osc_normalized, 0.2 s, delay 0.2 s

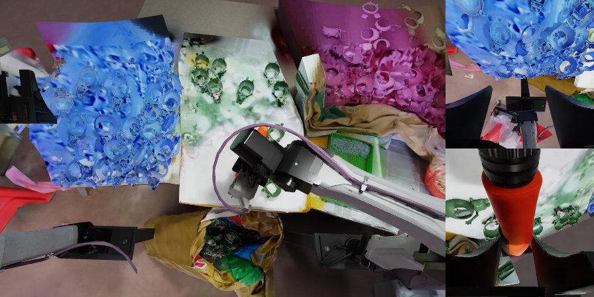R 273 -76 154, 35 20 -91, 36 87 33, 46. L 276 448 311, 44 1 -90, 2 -100 0, 87. Camera 74 11 705, 34 1 -94, 3 -100 0

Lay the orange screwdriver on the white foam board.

[0.026, 0.172, -0.055, -0.001, 0.001, 0.095, 0.53, 0.000, 0.000, 0.000, 0.000, 0.000, 0.000, -1.00]
